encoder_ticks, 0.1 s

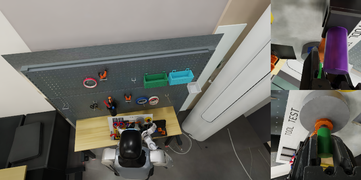R joints -7 -26 40 -24 95 -16 -33, 281 -41 191, 80 38 -46, -30 -42 -86, 19. L joints 2 0 -23 -16 -92 0 27, 297 6 185, 85 -40 -35, 38 0 93, 14. Camera -149 -17 1328, 57 2 -82, 4 -100 0
1972,1753,2508,1779,3129,1871,1671,19,2072,2053,1791,1871,1002,2047,2352,14

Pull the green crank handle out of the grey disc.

1972,1753,2508,1779,3127,1872,1671,7,2072,2053,1791,1873,1002,2049,2348,0
